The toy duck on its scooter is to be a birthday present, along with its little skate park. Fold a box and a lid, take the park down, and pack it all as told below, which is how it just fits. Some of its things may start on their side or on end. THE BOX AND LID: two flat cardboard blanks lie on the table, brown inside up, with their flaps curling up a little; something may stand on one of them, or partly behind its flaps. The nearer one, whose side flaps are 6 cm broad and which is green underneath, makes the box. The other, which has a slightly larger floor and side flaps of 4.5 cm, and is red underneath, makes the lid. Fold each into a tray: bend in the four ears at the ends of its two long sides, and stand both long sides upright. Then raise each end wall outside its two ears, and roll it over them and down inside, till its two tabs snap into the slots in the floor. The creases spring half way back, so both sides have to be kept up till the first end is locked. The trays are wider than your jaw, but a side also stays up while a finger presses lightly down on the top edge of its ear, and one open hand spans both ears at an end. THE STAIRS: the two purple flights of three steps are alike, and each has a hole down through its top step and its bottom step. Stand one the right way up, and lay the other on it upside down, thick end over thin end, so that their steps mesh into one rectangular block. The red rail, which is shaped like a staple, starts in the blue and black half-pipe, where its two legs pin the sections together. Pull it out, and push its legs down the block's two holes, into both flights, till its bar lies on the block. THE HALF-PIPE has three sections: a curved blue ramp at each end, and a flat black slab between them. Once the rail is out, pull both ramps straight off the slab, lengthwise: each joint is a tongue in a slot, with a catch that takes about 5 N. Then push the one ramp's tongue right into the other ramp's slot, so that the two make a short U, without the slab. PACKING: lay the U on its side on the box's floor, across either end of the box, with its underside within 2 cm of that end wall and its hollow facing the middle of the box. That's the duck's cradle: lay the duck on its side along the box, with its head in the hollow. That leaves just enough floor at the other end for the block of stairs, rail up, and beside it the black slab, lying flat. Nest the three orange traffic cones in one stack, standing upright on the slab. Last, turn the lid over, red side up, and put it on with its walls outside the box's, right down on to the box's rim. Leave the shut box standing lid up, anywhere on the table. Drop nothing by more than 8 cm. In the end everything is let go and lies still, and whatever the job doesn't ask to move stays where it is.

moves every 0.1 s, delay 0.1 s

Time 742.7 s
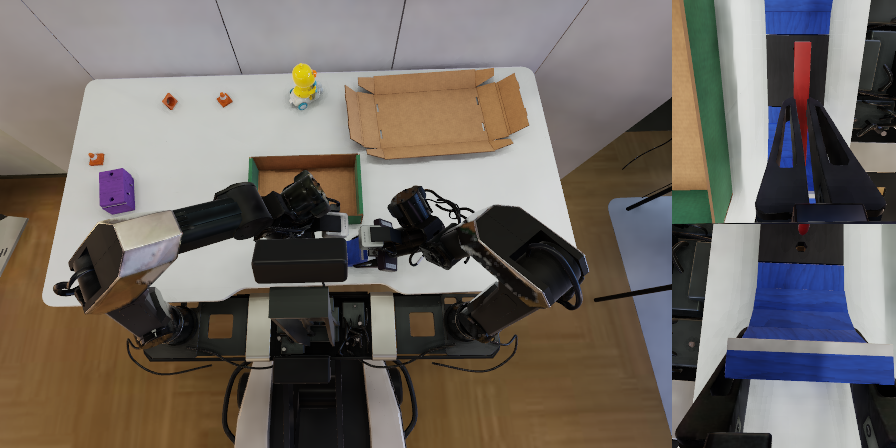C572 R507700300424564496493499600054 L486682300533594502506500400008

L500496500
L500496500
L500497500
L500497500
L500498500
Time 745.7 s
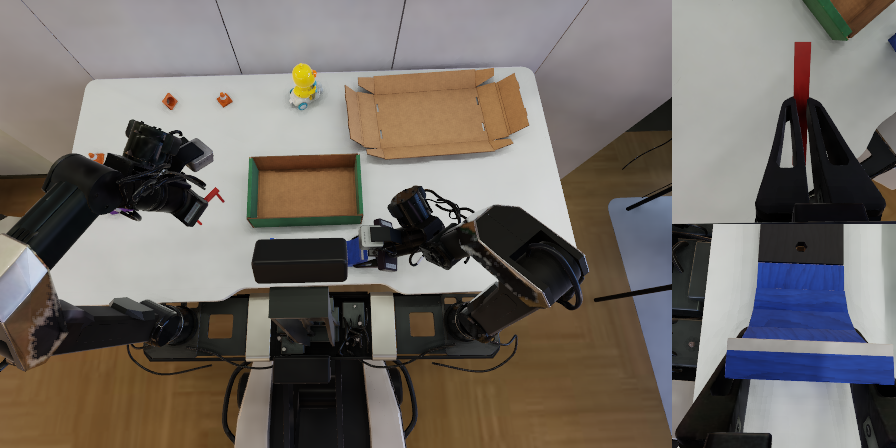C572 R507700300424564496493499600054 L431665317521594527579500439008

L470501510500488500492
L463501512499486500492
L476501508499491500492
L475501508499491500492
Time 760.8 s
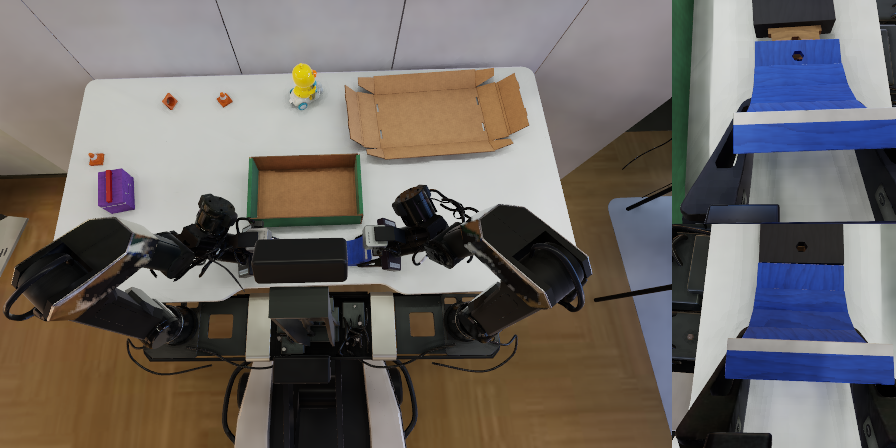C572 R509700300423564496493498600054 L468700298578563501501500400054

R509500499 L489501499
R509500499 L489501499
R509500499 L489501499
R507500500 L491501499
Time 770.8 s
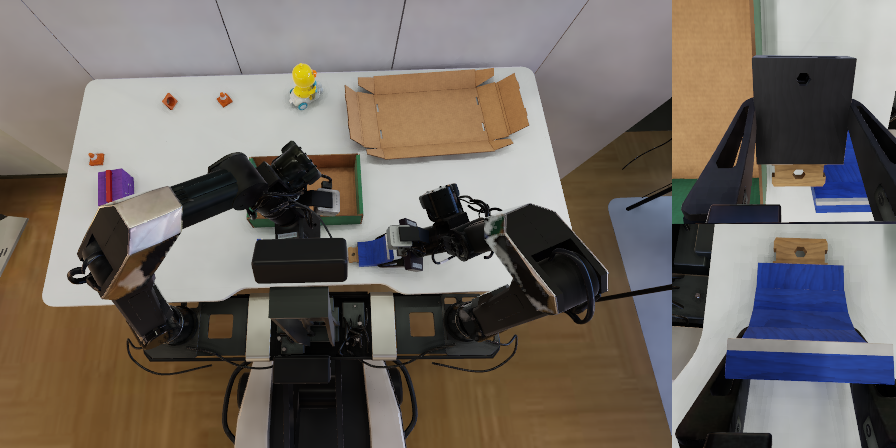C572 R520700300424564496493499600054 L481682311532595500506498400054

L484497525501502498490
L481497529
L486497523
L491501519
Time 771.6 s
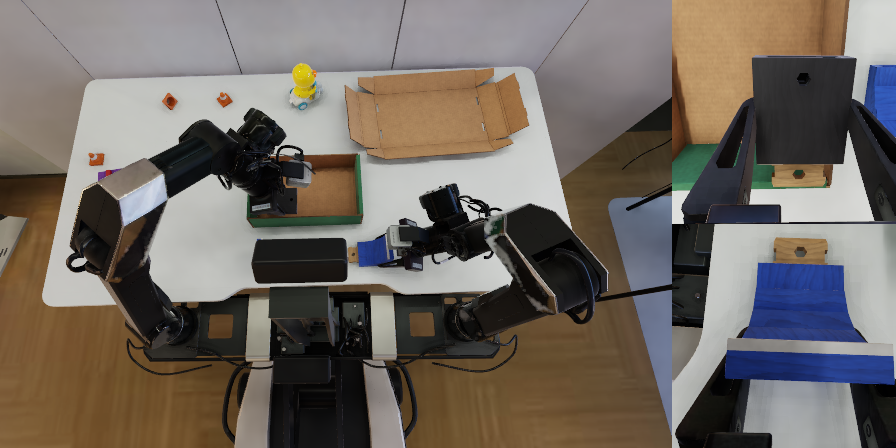C572 R520700300424564496493499600054 L469682324532595500504499400054

L498502509
L499502508
L499501508
L499501508
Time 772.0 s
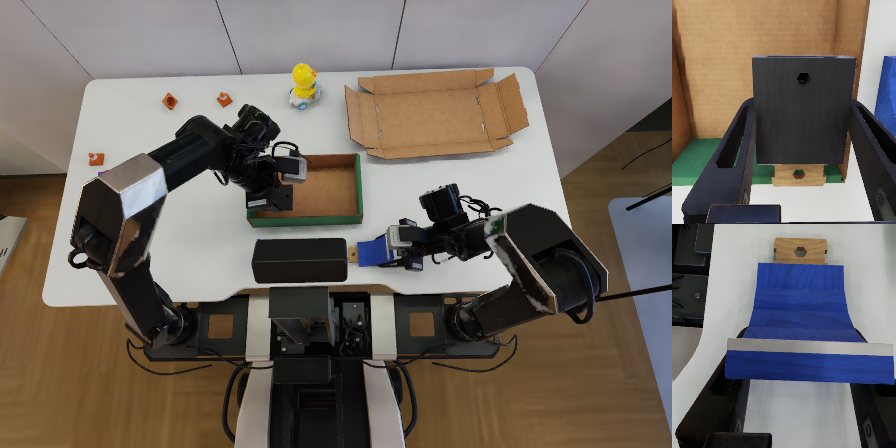C572 R520700300424564496493499600054 L466683326532595500505498400054

L499501508
L501500506
L503499504
L504499503
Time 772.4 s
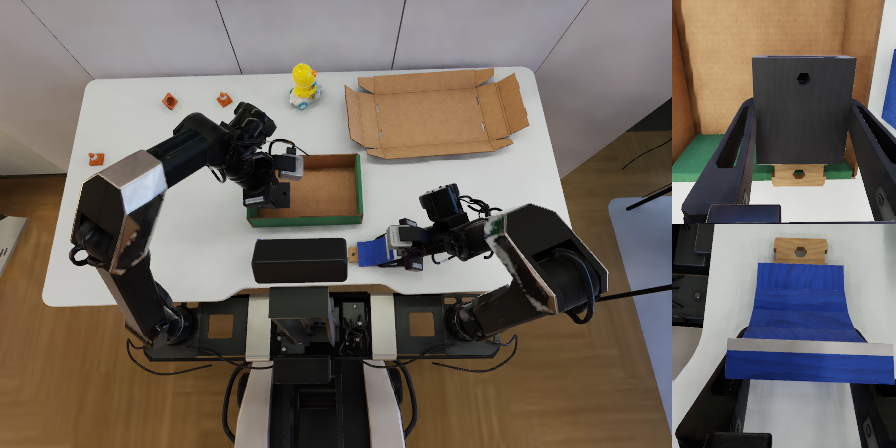C572 R520700300424564496493499600054 L465684328532595500505498400054

L504498503
L504498503
L503499502
L502499501
hold
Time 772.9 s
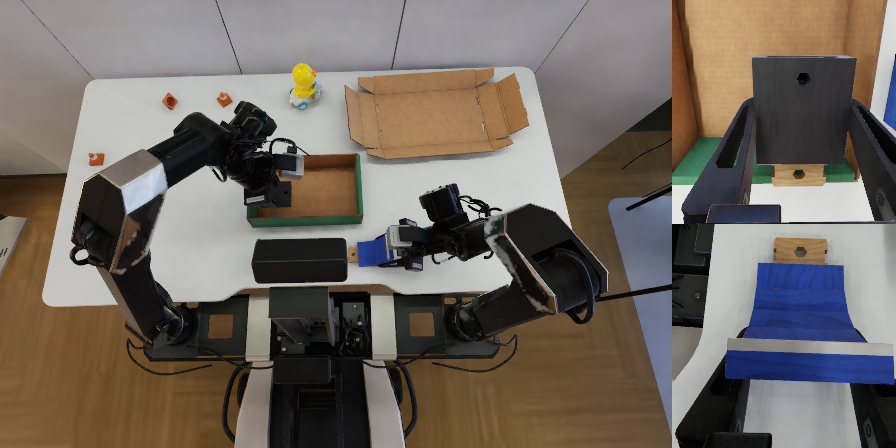C572 R520700300424564496493499600054 L466684328533594500505499400054

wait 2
L500500501
L500500503
L500510502
L499521501
L498528499
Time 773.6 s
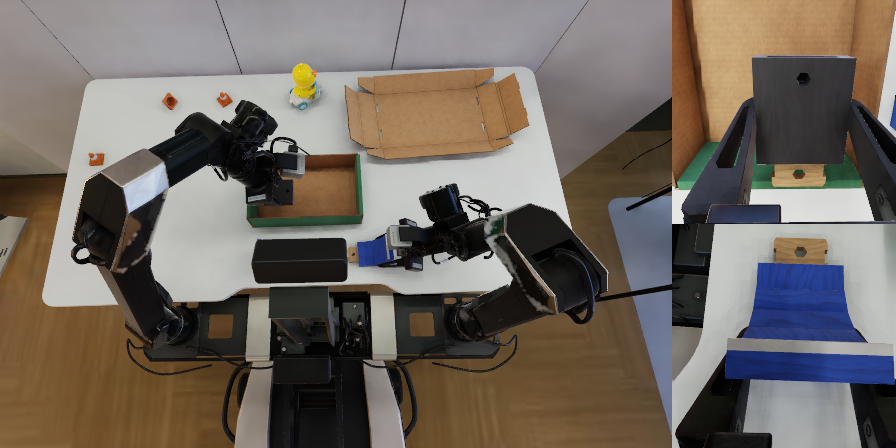C572 R520700300424564496493499600054 L467686330534594502504500400054

L498526498
L498518499
L498515499
L499513499
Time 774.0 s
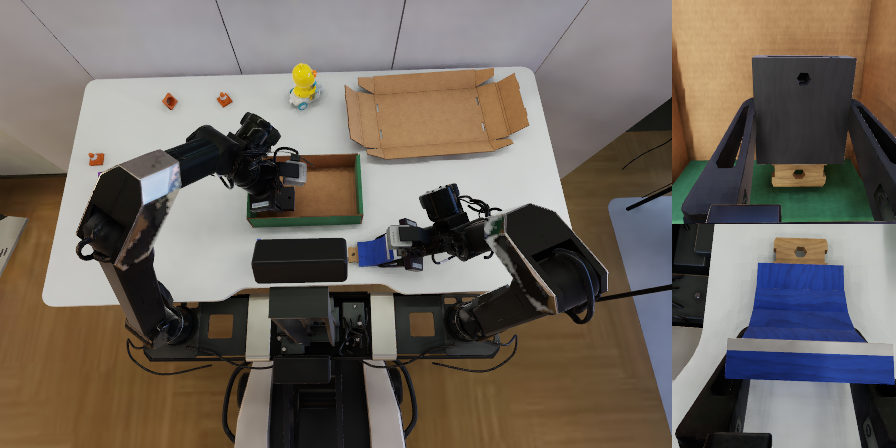C572 R520700300424564496493499600054 L466694330534594501504500400054

L498513499
L498511499
L498510499
L499507499
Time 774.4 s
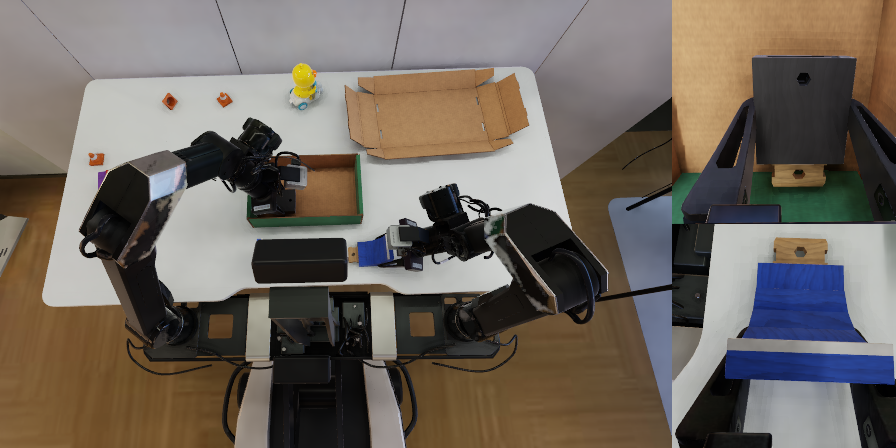C572 R520700300424564496493499600054 L466698330534594501504500400054

L499506499
L499507500
L499508499
L498506499499500500514
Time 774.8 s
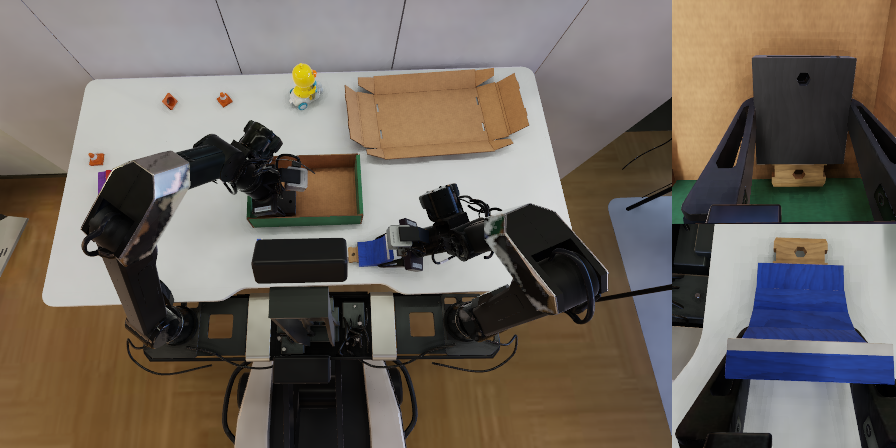C572 R520700300424564496493499600054 L466700330534594501504500400054

L498503499499500500507
hold
hold
hold
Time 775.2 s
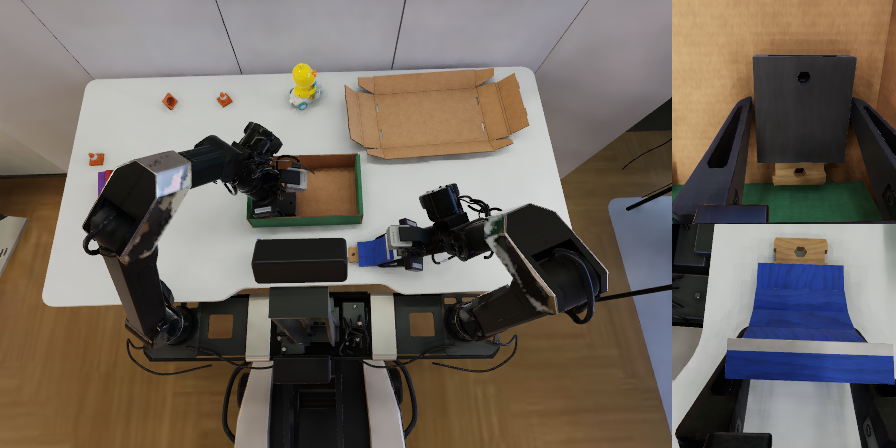C572 R520700300424564496493499600054 L466701329534594500504499400060

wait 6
L500488500
L500476500
L502479510501500499460
L502488518502500499460
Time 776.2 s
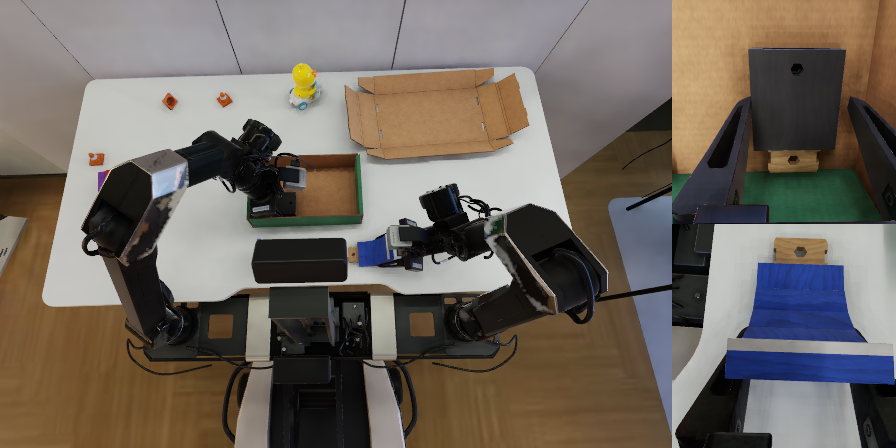C572 R520700300424564496493499600054 L466697329533594499504497400053

L500496521501500500460
L500501521500500500473
L500501521500500500487
L500501521
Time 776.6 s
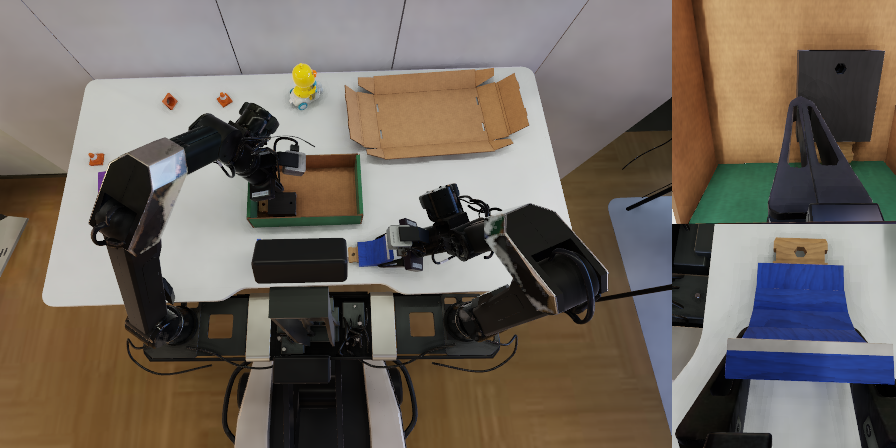C572 R520700300424564496493499600054 L466695337534594501503499400000

L500511513
L501520505
L500518498
L500509493
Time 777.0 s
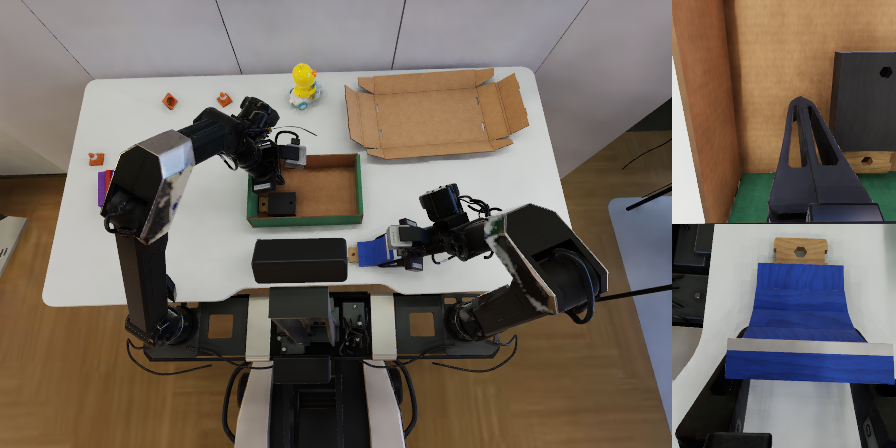C572 R520700300424564496493499600054 L465699341534594501504500400000

L501501488
L500499486
L501496488
L501496490
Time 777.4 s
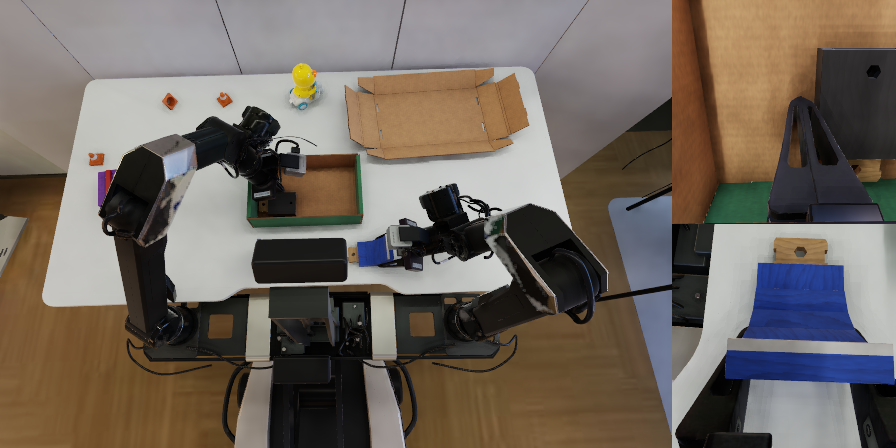C572 R520700300424564496493499600054 L465702338533594500504498400000

L501497494
L502497494
L501498493
L501498491
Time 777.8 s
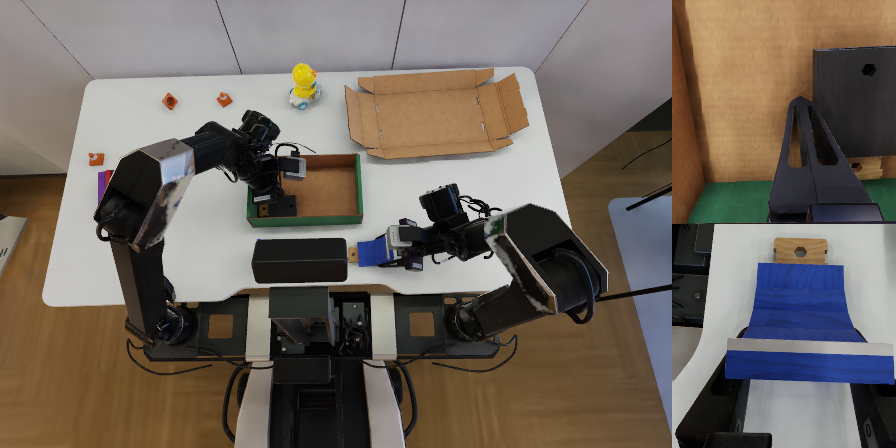C572 R520700300424564496493499600054 L465701335534594500504498400000

L501497491
L501497495
L501497498
L501498500
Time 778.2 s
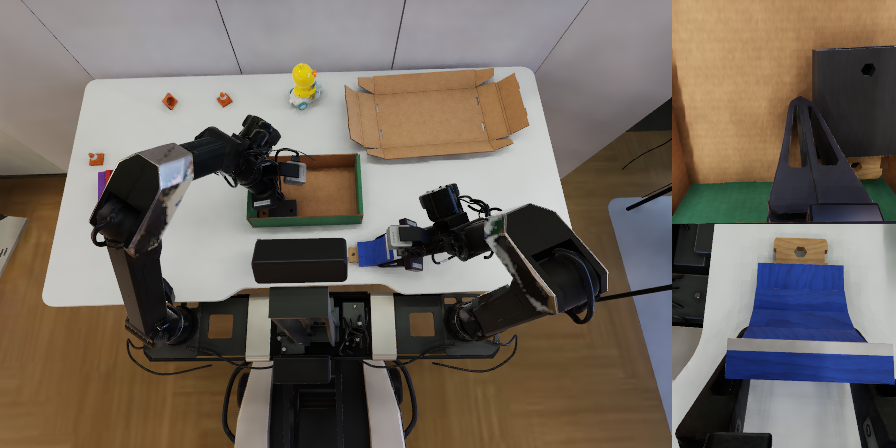C572 R520700300424564496493499600054 L465701333534594499503498400000

hold
L500498500
L501498500
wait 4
L500480503
L500460506
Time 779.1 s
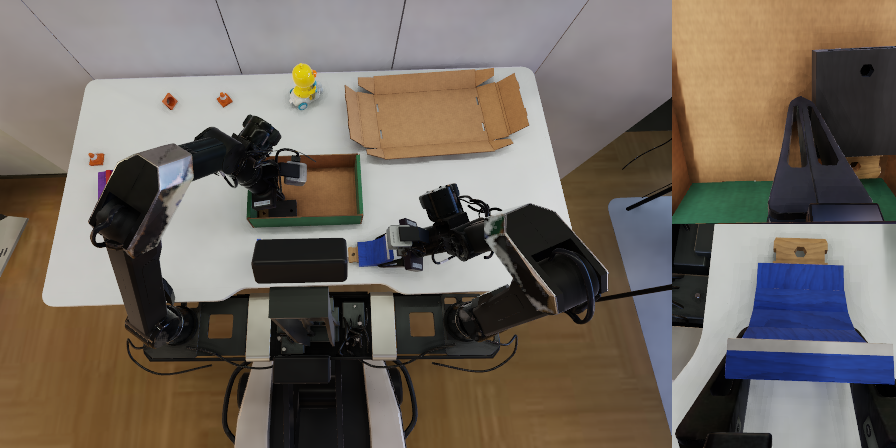C572 R520700300424564496493499600054 L465700333533594499503498400000

L501447509
L501446509
L493463494500499493540
L487480479500498486540
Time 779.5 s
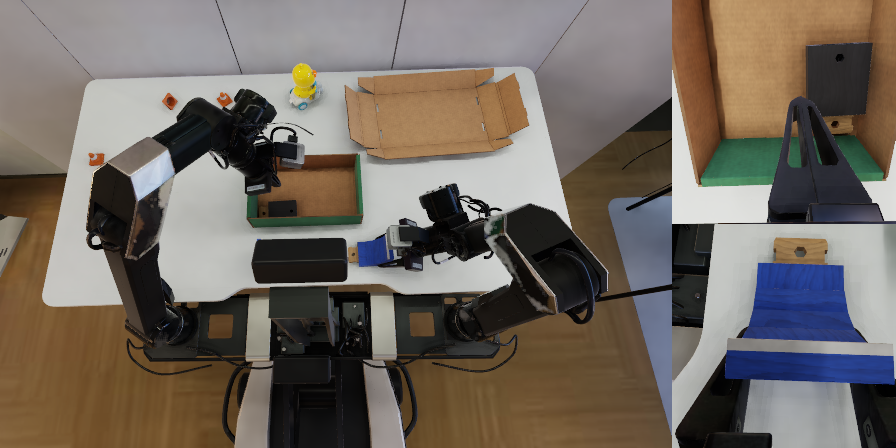C572 R520700300424564496493499600054 L466682334535594500503498400005

L484491476499498489540
L484492473500499489540
L485493470501500487539
L482496467500499488524
